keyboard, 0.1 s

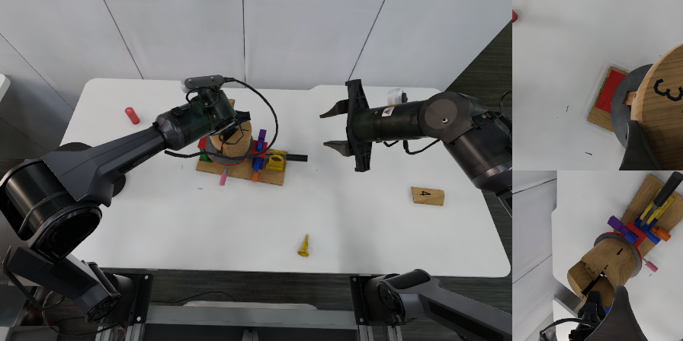R 161 439 312, -48 76 45, 18 58 -79, 50. L -98 533 389, -17 85 49, 97 5 25, 37. Camera 765, 2 90 44, 100 -2 0

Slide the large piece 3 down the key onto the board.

L> f2 x37
